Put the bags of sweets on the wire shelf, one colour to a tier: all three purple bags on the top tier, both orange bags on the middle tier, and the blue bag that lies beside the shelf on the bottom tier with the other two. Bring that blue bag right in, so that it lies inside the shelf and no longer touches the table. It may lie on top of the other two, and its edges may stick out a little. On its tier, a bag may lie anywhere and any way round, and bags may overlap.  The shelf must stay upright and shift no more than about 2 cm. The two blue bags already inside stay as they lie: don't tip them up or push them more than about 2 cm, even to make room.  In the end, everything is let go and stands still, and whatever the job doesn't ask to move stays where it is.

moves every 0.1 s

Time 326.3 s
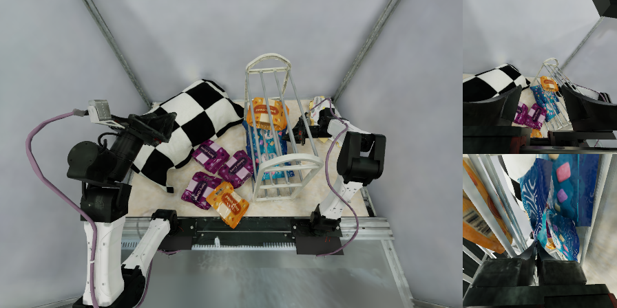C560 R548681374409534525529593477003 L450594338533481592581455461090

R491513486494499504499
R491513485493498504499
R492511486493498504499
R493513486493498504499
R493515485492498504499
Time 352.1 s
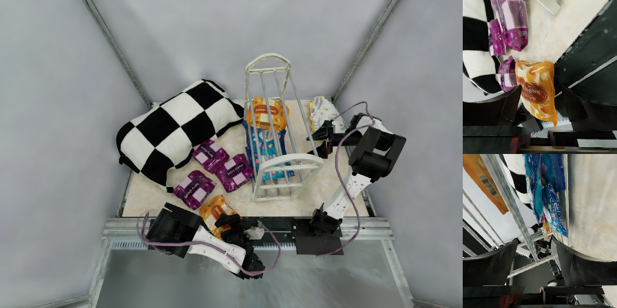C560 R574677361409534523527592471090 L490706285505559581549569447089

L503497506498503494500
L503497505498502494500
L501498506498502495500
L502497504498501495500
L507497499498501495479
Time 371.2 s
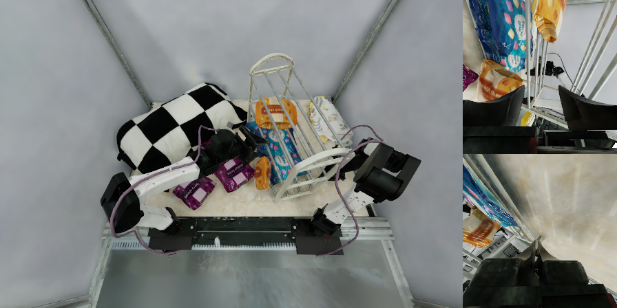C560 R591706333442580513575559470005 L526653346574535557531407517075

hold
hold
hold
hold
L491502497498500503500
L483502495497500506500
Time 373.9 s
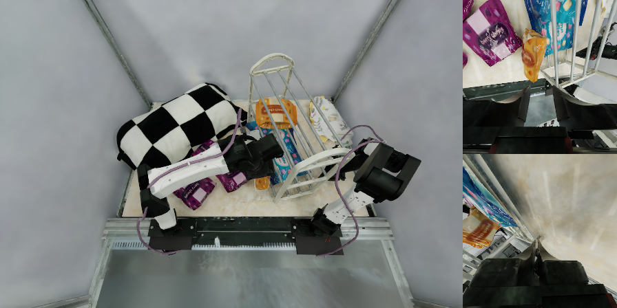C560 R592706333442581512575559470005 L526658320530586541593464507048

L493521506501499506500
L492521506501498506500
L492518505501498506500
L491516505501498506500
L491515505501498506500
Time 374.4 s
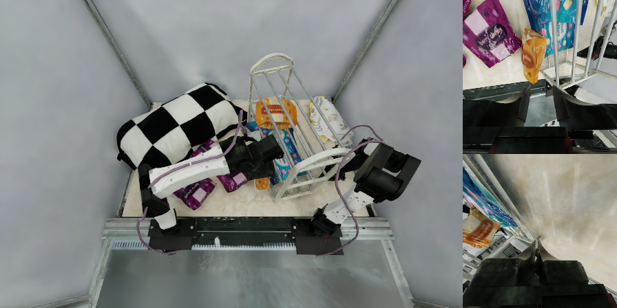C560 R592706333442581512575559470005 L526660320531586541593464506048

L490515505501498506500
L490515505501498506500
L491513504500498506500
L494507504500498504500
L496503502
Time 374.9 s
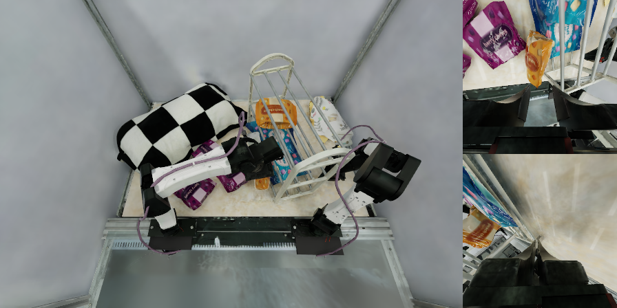C560 R592706333442581512575559470005 L525664322526587542594468508048

L496501500
L497500499
L497500499
L498499499
hold
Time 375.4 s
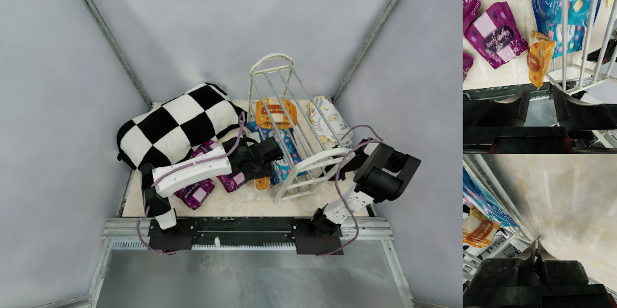C560 R592706333442581512575559470005 L524664322525588542595470508048

hold
L501498499
L501498500
L501498500
L501498500
L501498500
L507504504500501498500
L512511508500503497500
L514518510500503497500
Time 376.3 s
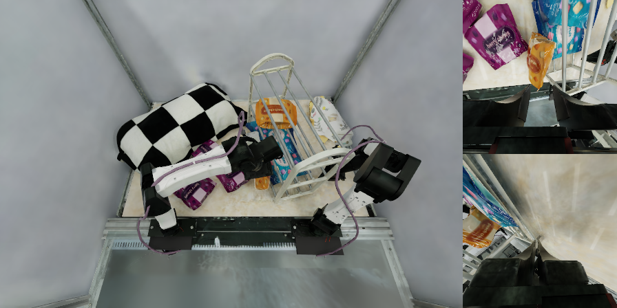C560 R592706333442581512575559470005 L524665323525587542595469508048

L514526510499503498500
L512527507499503500500
L511524505499503499500
L510518504499503499500
L509515503499503499500
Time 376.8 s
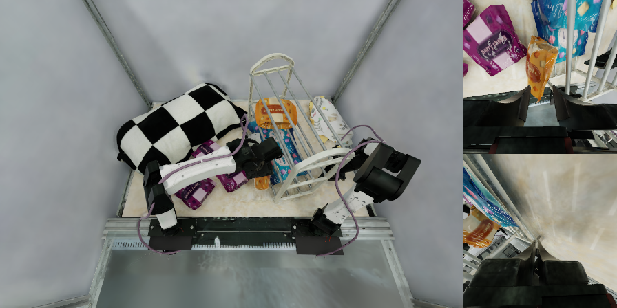C560 R592706333442581512575559470005 L526672326525587542595469508048

L508513502499503499500
L506514500498503500500
L502513498497503501480
L500511498496502501480
L496511497497502503469
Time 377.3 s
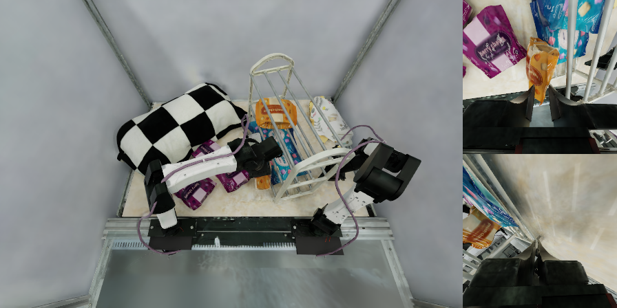C560 R592706333442581512575559470005 L526673327525588541595469508027

L492511497497502506482
L487512496498503509476
L482513496498502511487
L483511497498502510494
L479512496498502512500
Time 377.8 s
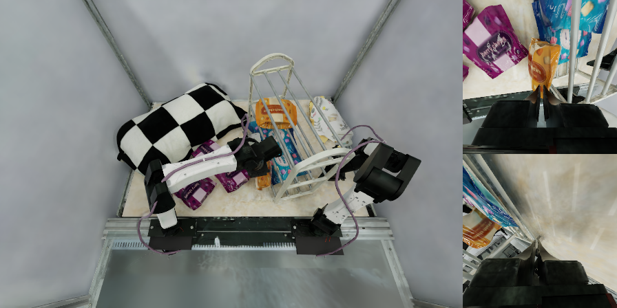C560 R592706333442581512575559470005 L525674327524588541595471507004

L477513497498502513500
L474513497498501514500
L472513496498501515496
L472513496498501515496
L469514496498501516497
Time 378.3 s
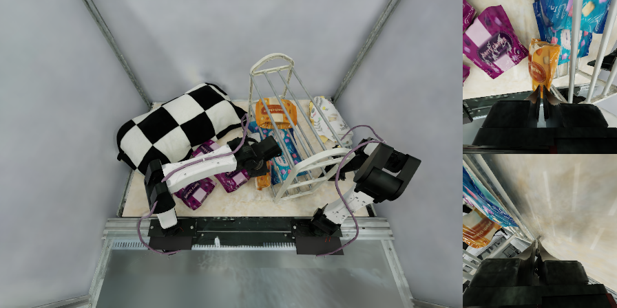C560 R592706333442581512575559470005 L525674328524588541595471507004

L466514497498501517497
L465515497498501518497
L465515497498501518497
L465515496498501518497
L466515496498501518497
L466515496498502518497
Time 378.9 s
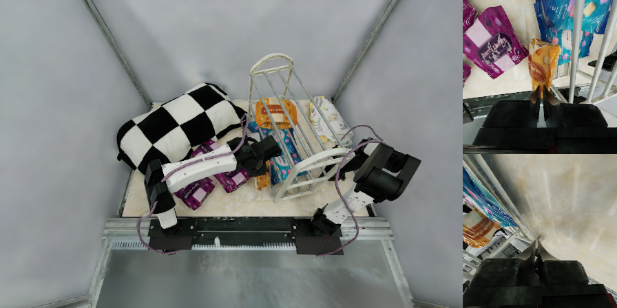C560 R592706333442581512575559470005 L524674328523589540596472508004

L466514496498502518497
L467515496498502517497
L468514496498501517497
L470514495498501516497
L472514494498501515497
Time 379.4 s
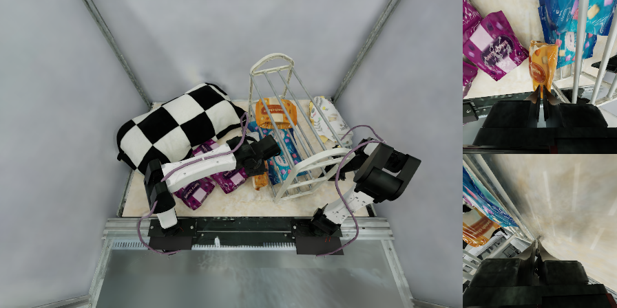C560 R592706333442581512575559470005 L522674329520589542597475507004

L475514492497501513497
L478514492496501512497
L479513492496501511497
L479513491496501511497
L480513491496500511497
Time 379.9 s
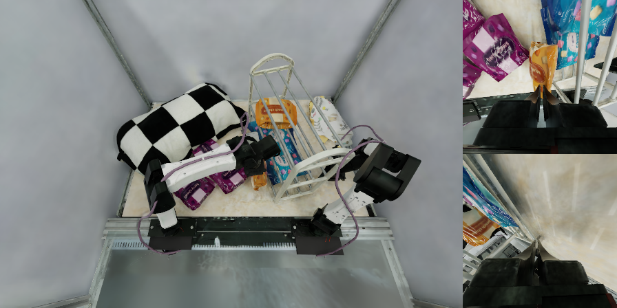C560 R592706333442581512575559470005 L521674329518589542597477506003

L481513491496500510497
L481513491496500510497
L481513491496500510497
L481513491496500510497
L481512491496500510497
L481513491496500510497
L482513491496500510497
L481513491496500510497
L481513491496500510497
L482513491496500510497
L500500500500500500497
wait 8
L499499499
L499498499
L499497499
L500495500
L500496500
L500496500
L500496500
L500496499
L500496500
L500496500
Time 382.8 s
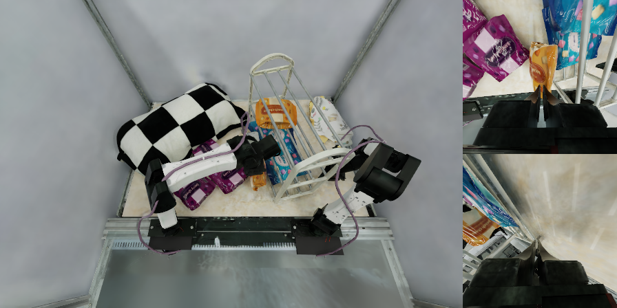C560 R591706333442581512575559470005 L520674329516589542598479506003

L501496500
L503497500
L504497501
L505497501
L505496501500499497497
L505497501500499497497
L505497501500499497497
L500489499500500498497
L495482497499500500497
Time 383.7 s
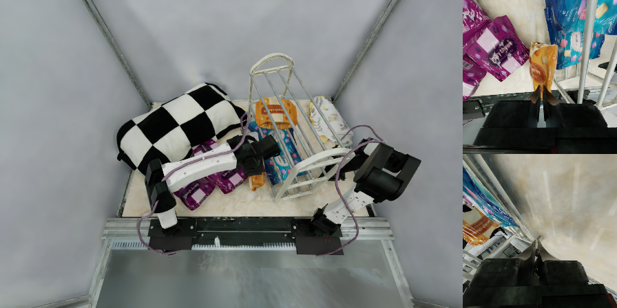C560 R591706333442581512575559470005 L519674329515590542598481506003

L492469496499501497497
L494457497500501493497
L494443501502502481497
L493430503504502471497
L489427504505503463497
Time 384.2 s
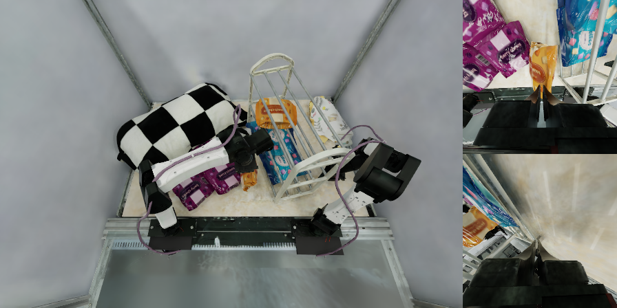C560 R591706333442581512575559470005 L509666328512591539598484508003

L490430505506503457497
L500445506506505453497
L514455510507506450497
L521461513509507448497
L523459516511507447497
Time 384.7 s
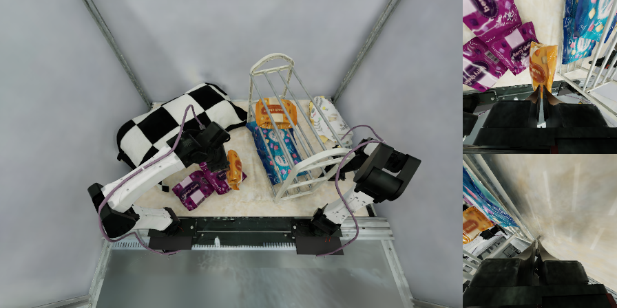C560 R591706333442581512575559470005 L492663328529588537592463515003

L523452516514507445497
L522444516517507445497
L523435516520507445497
L531432513521509453497
L537430512521511461497
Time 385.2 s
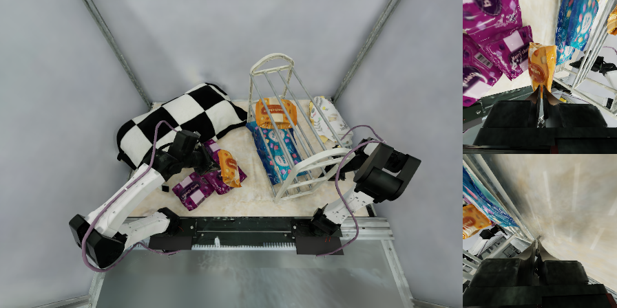C560 R591706333442581512575559470005 L483667331551575542573436524003

L541431510520512468497
L539435508519512471498
L528435508519509466498
L521430509520508459498
L514426511521506453498
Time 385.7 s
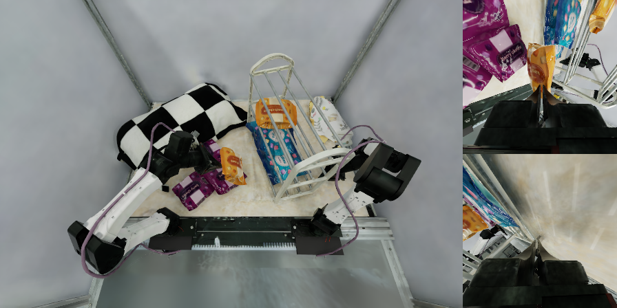C560 R591706333442581512575559470005 L484663332563564544561424522002

L510421512523506452498
L517423508524509460498
L521427503524512469498
L518424500525513468498
L512430500524511470498
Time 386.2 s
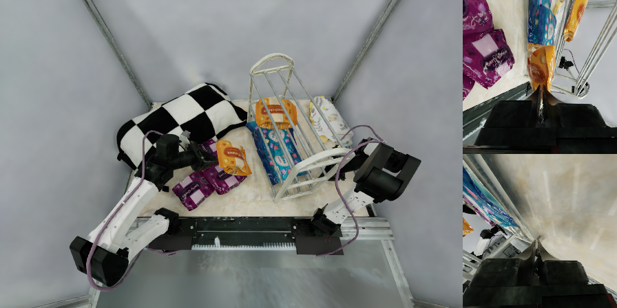C560 R591706333442581512575559470005 L482657336573545551539411523002

L508435499523510472498
L506438498524509475498
L507439497524510477498
L506442495524510478498
L507443494524510481498
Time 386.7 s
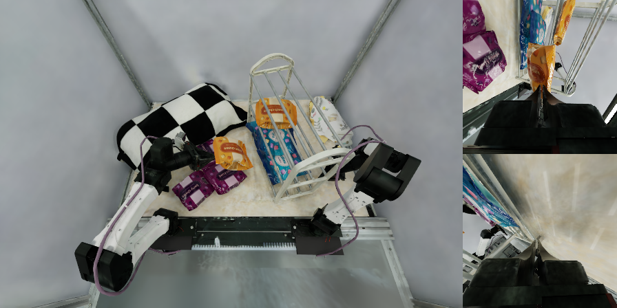C560 R591706333442581512575559470005 L480655338576534555525406524002

L509444493525511484498
L511444491525511486498
L511445491524512487498
L510447491524511488498
L510449491523511489498
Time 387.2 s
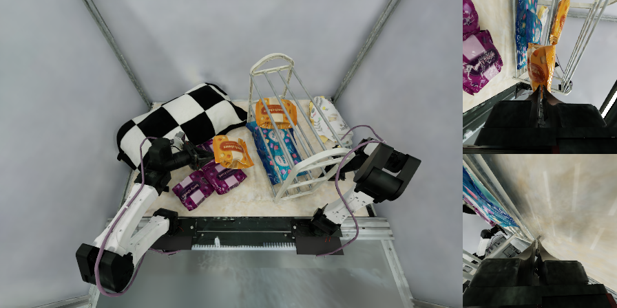C560 R591706333442581512575559470005 L480653338578530555521405522002

L510451492523510489498
L509455494522509491498
L507461497520507492498
L506468499518505494498
L504473502516503496498
